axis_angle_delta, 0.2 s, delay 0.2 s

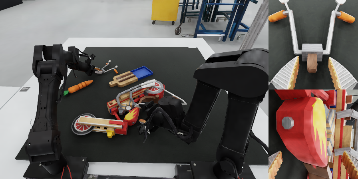R 225 -5 59, 58 70 -41, 31 28 91, 74. L 606 278 30, 51 -64 -57, -77 -63 3, 37. Camera -195 -3 566, 75 4 -66, 4 -100 -1

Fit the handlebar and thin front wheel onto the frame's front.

right position: 0.1 0.3 0.3; rotation: 0.92 -0.37 0.11 0.8; gripper: 7.4
left position: 0.6 -0.1 0.0; rotation: 0.92 -0.25 0.29 2.0; gripper: 3.6
